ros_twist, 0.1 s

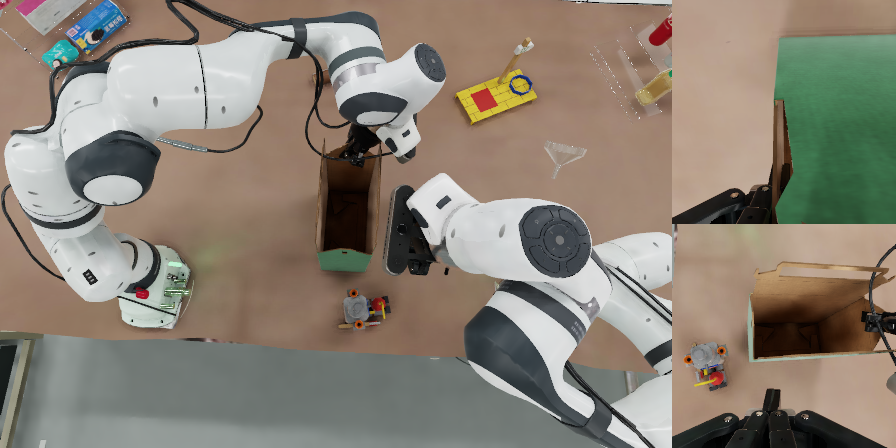R 28 -100 423, 23 23 -94, 97 -6 23, 0. L 264 12 255, -3 36 -93, -100 2 3, 4. Camera -145 23 1114, 26 0 -96, 5 -100 1

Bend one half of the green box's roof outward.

right_twist: {linear: {x: -0.005, y: 0.187, z: -0.012}, angular: {x: -0.02, y: 0.02, z: -0.01}}
right_gripper: {position: 0.000}
left_twist: {linear: {x: 0.000, y: 0.000, z: 0.000}, angular: {x: 0.00, y: 0.00, z: 0.00}}
left_gripper: {position: 0.000}
